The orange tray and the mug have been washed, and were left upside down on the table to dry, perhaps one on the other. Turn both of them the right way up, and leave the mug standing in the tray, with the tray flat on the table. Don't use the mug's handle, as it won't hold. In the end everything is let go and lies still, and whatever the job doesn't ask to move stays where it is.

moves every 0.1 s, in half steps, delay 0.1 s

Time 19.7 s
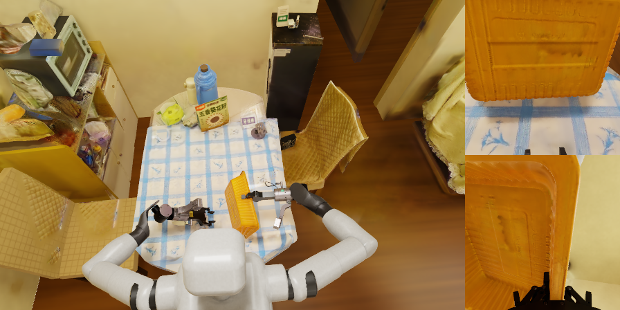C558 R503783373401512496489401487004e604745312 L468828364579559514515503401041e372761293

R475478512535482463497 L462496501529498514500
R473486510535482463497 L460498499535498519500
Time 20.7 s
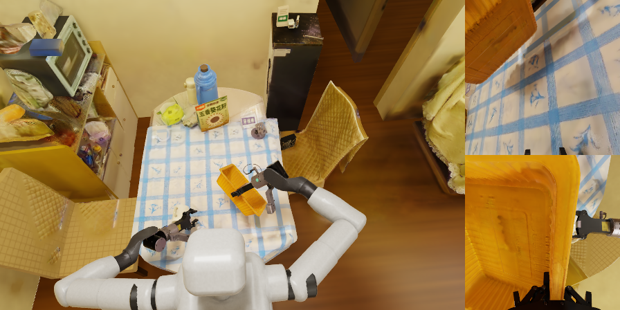C558 R493789379433574496449450430004e595735328 L446824365553556564503575433040e362746275

R476550504529484468497e461470539 L460500469544496526500
R475552506529484466497 L461500467542496526500
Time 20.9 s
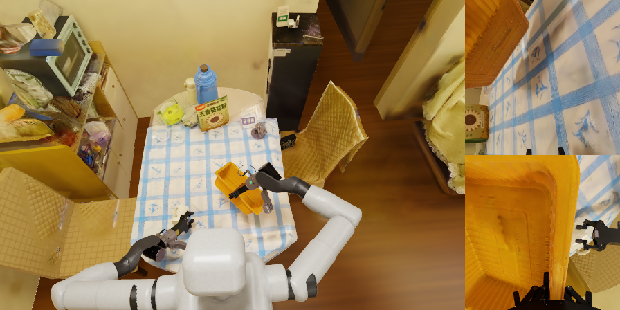C558 R490794379442582501447464423004e591733332 L442822363547548574496585448037e361745272

R473562506529484466497 L461500463542498524500
R474570504527482466497 L457500462544498526500
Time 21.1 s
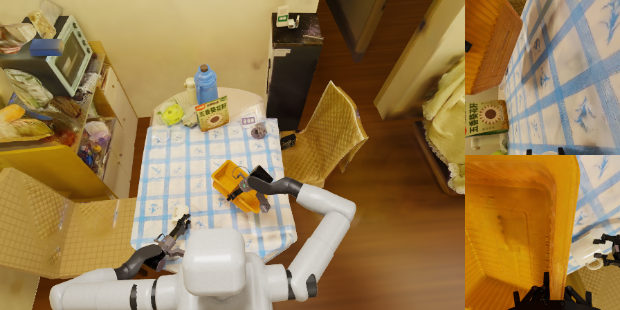C558 R488799381452588508448479418004e587731336 L438821361543538582488592463036e361745270

R472584504527480462497e424490548 L453506456542496528500
R469596506529482460497e410492549 L458502454540496525500
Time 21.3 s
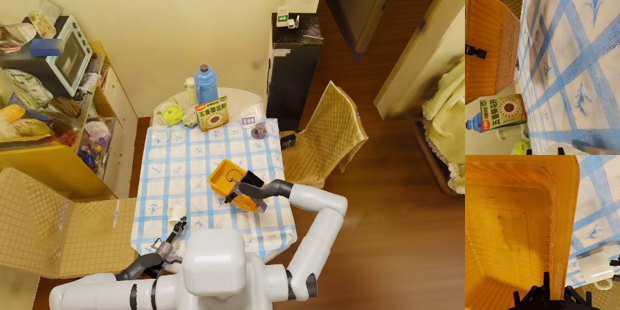C558 R486806382463592514451494413004e580731340 L434819358538527588480596480036e361745269

R467596511531482462497 L464506455531498519500
R463596511529482464497 L467508457521498514500e504512480
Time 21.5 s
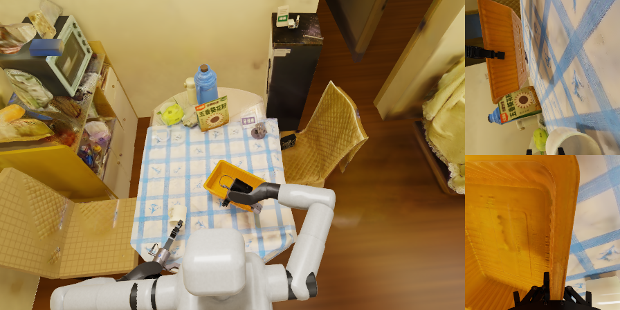C558 R483815384475594523457511411004e571731345 L430818354536516592472596494036e362747268

R465578505520486472497 L478512470509498507500
R472558500514490481497e420502518 L485514483
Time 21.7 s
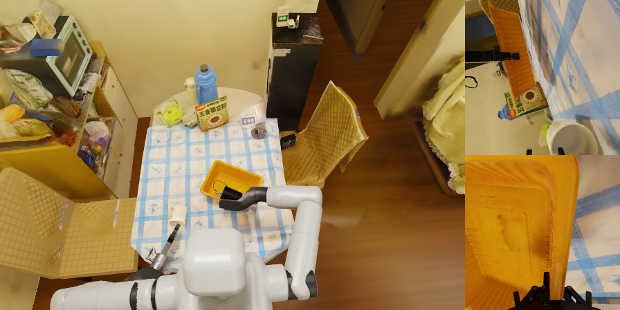C558 R479826385486594533465526410004e560734348 L427819349534512593468595500036e362748266

R486540503509496491497e449488512 L495508494
R498528506504496494497 L498504498
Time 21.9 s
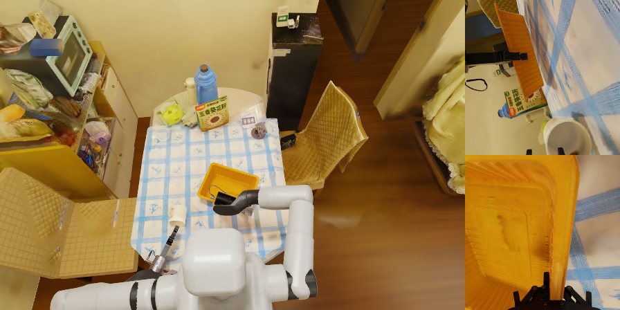C558 R477829385488593535467529410004e555735349 L426820349534512593468595500036e362748266

R502524504
R500522502
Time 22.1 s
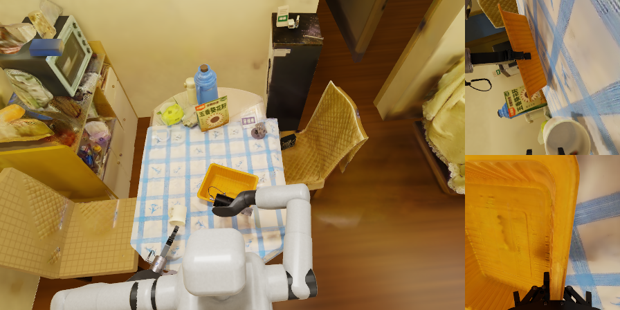C558 R477832385490593536468531410004e553734350 L426820349534512593468595500036e362748266

R498516498
R500508498e492494501
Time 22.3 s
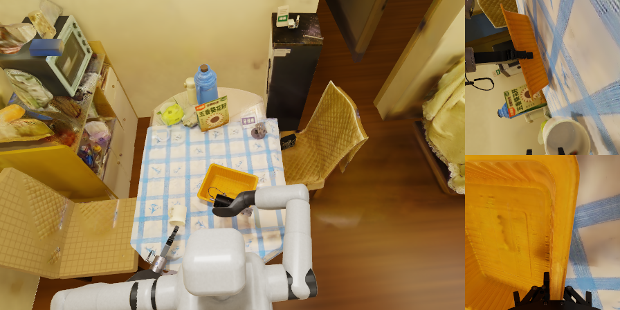C558 R477833386490593536468531410004e552734350 L426820349534512593468595500036e362748266

R498504498e494492502
R500504498
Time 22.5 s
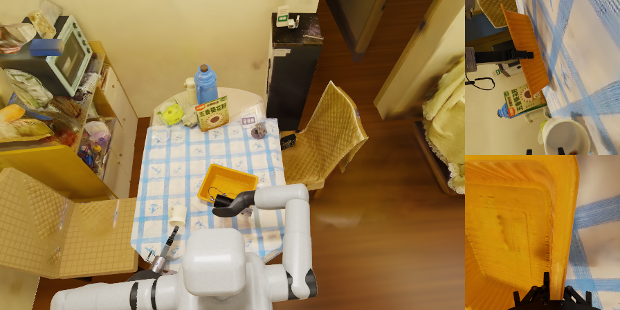C558 R477833386490593536468531410004e552734350 L426820349534512593468595500036e362748266

R498504498
R498504498
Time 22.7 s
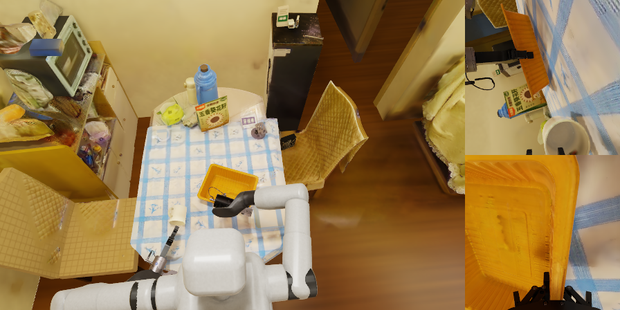C558 R477834386490593536469531410004e551734350 L426820349534512593468595500036e362748266

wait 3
R500502498500500500514 L495502510500502500500
R500500498500500500506 L490502521500504500500
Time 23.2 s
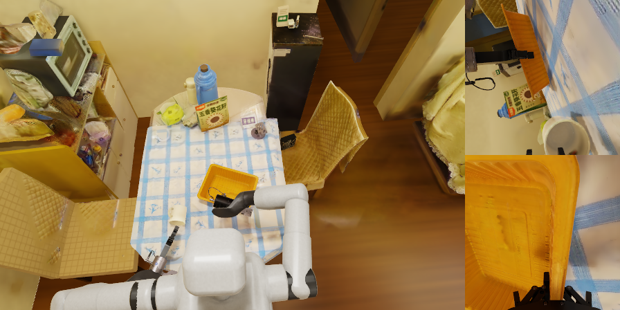C558 R477834385490593536469531410004e551734350 L426820349534512593468595500036e362748266

R500500498500500500512 L495502542502506502500
R500498500500500500507 L504504552502508502500
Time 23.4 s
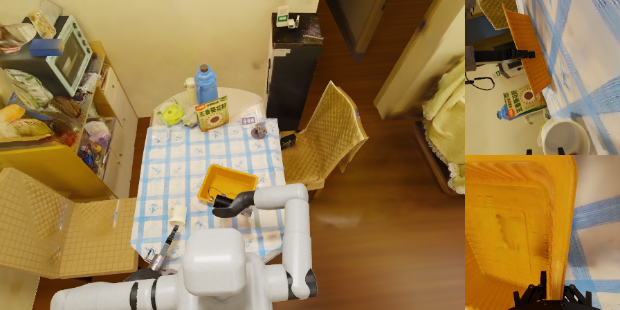C558 R477834385490593536469531410012e551734350 L425821352537512592468595500036e362749267

R502498500500500500506e494486502 L511504559
R502498500e492482503 L515504557
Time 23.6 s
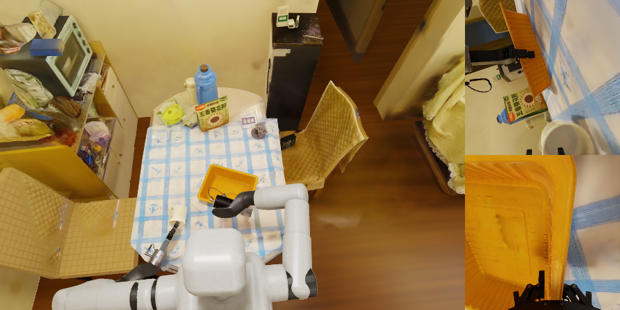C558 R477834385490593535468531410017e551734350 L426822356539512591468595501036e363750268

R500496504 L518502550
L515500541
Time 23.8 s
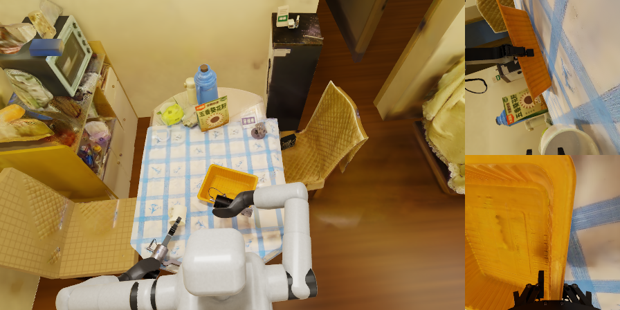C558 R477834385490593536469531410017e551732350 L428822362539512591468595501036e364753269

R500496500 L508498523500500500487
R500492500 L503498510500500500487
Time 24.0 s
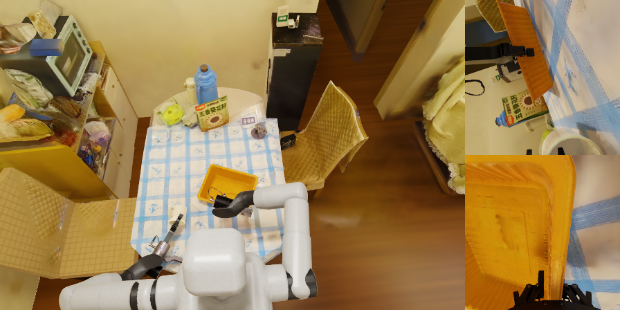C558 R477834385490593536469531410017e551732350 L429822365539512591468595501034e364754271

R502484494 L500500504500500500478
R504478494 L500498502500500500485
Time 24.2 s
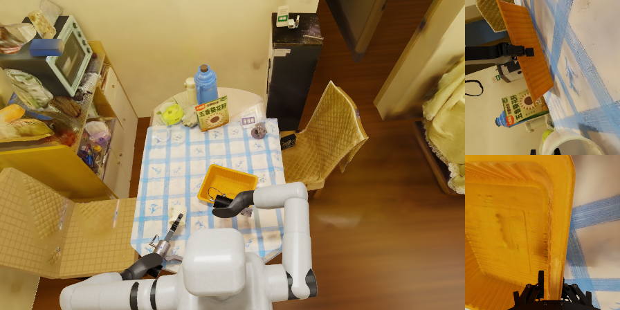C558 R477833385490593535469531410017e551732350 L429822366539512591468595501022e364755271

R505468492e506466500 L500498502500498500482
R507460491e506458500 L500498502500498500489
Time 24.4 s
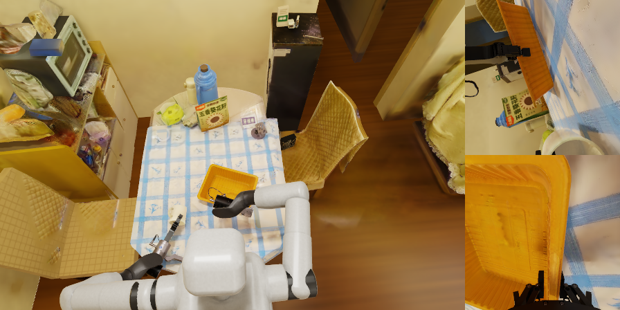C558 R477831383490593535469531410017e552730350 L429822366539512591468595501009e364755271

R515442487 L500498500500500500494
R524428482 L500500500500500500494
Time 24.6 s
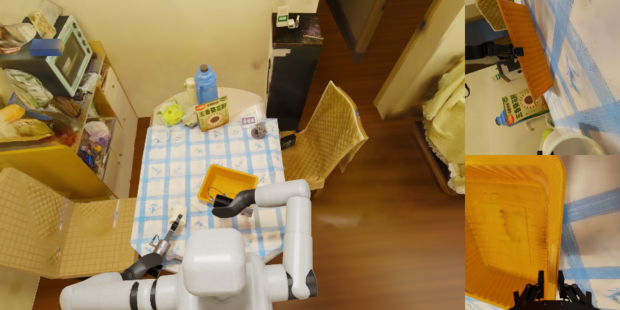C558 R478825381490593535469531410017e554725350 L429822366538512592468595501007e364755271

R523436486 L502498498500500500494
R523452492
